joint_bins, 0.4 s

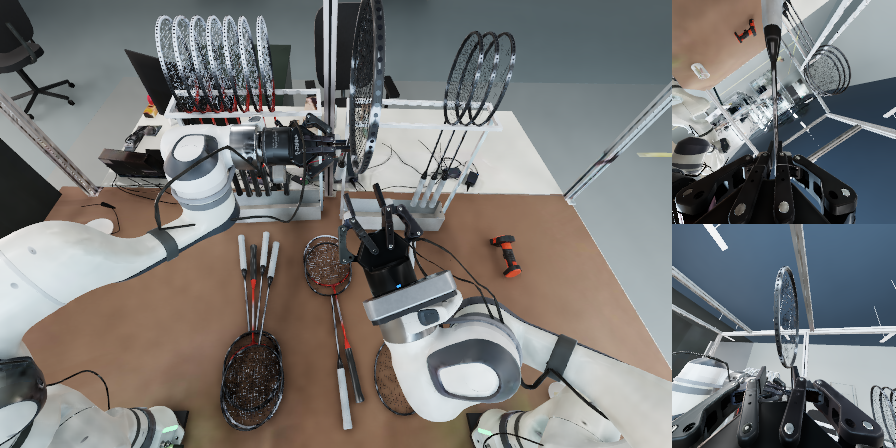R joints 47 -27 20 -129 -132 122 122, 313 -43 765, 77 34 53, 30 -94 17, 46. L joints -29 1 -9 -94 -93 130 -50, 484 -24 721, 6 -100 0, 83 5 56, 8. Camera 6 8 1116, 58 -2 -81, 1 -100 3

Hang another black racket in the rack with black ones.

127 128 129 128 128 128 128 133 128 128 128 128 128 128 128 0
